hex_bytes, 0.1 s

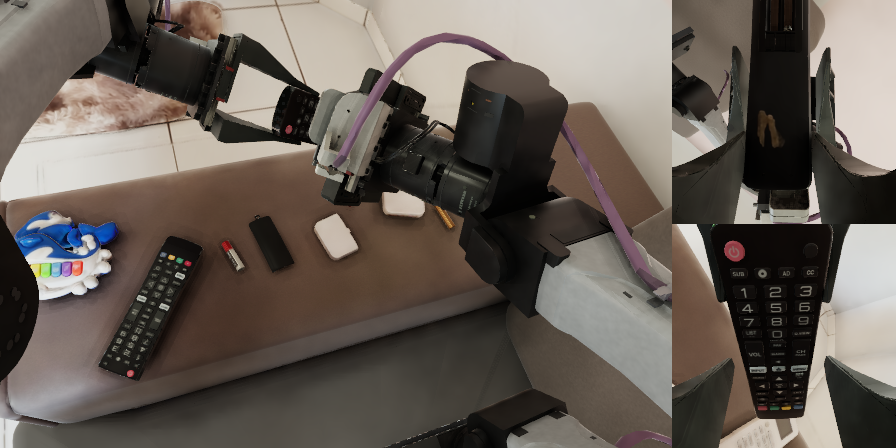R 65 400 320, -74 34 58, 25 -66 71, 68. L 14 368 307, 93 37 -1, 26 -64 72, 46. Camera 578, 13 88 45, 99 -15 0

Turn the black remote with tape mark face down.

7E97F077A80A7EB816378800800800800800800A74
